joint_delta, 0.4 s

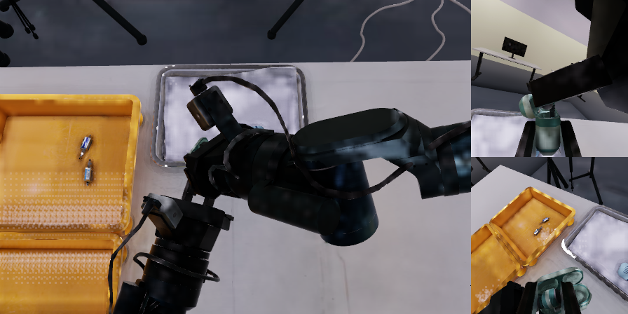R joints -109 -60 96 -123 -31 33 0, 371 42 293, 40 63 -67, 67 -70 -25, 23. L joints -7 17 -38 -107 60 -30 130, 352 38 254, 94 -29 16, -33 -88 34, 22. Camera 131 -6 860, 39 -1 -92, -1 -100 0

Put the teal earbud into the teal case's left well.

R515496497500515496504494 L500500500500500500500478
